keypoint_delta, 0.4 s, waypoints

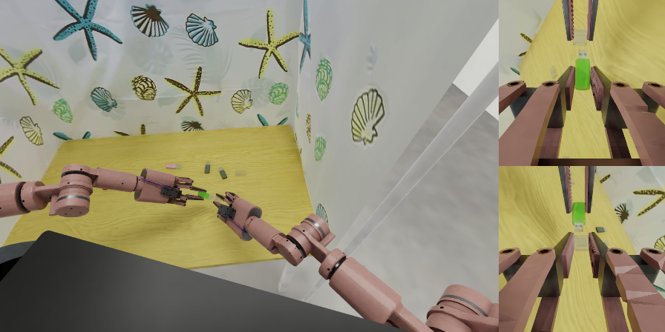R -95 638 395, -53 51 68, 33 -61 72, 17. L -158 636 416, 68 68 28, -32 62 -71, 19. Base. Head 15 50. Camera 728, 0 77 64, 100 0 0

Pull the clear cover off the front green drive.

R514508495503495506507508498 L456505488497496519481507518 B500500498 E500499
